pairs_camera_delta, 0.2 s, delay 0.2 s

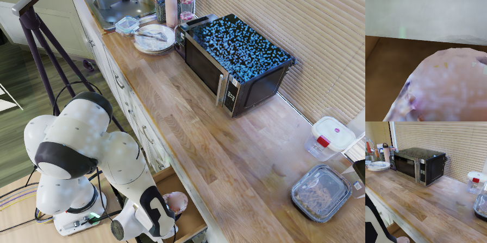R -41 384 1083, 52 8 85, 62 64 -44, 76. Camera 983, 0 -57 -82

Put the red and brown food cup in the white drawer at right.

position x=+7 y=+9 z=+17 rotation rx=-0.3 ry=+0.5 rz=+0.1 grip=-7
